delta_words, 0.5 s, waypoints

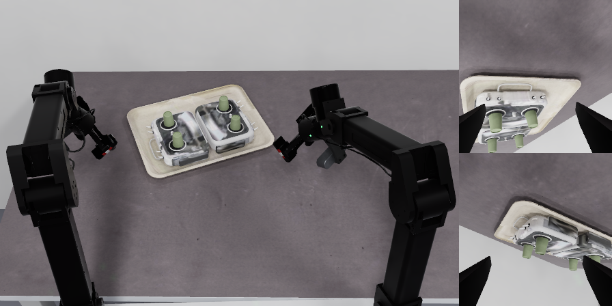R 149 839 854, -43 70 57, -66 18 -73, 92. L -309 836 844, 25 85 46, -63 -22 75, 92. Camera 979, 0 73 68, 100 0 0

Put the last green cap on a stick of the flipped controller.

R right 1 up 3 tipaway 1 close 1 L right 0 tipaway 0 open 1
